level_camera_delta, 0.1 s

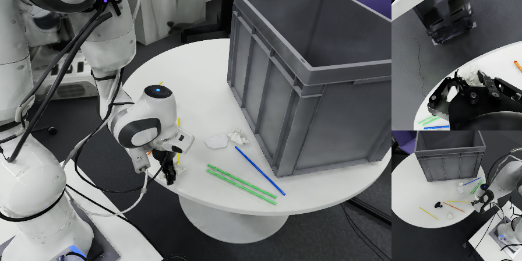R -101 750 582, 0 100 0, -38 0 93, 50. Camera 773, -1 68 73, 100 1 0

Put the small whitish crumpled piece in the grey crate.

R499463500500500500460
